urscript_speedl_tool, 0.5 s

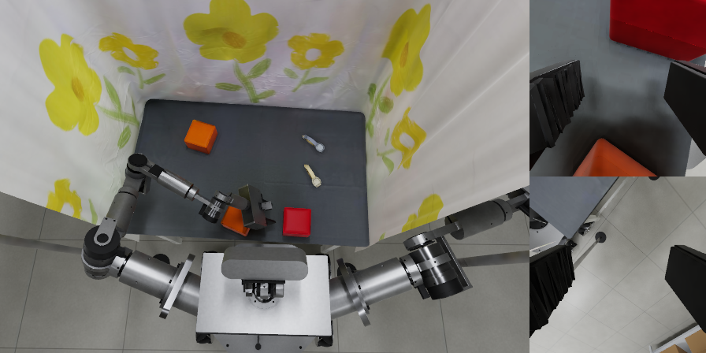R 520 914 300, -1 100 0, 76 1 65, 72. L 12 1245 245, 50 87 -1, 18 -12 -98, 60. Camera 1301, 0 95 30, 100 0 0

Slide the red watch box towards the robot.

speedl(in_tool([0.000, 0.000, 0.000, 0.00, 0.00, 0.00]), a=5) # right
rq_move(1) # right
speedl(in_tool([0.002, 0.021, 0.005, -0.01, 0.02, 0.21]), a=5) # left
rq_move(47) # left
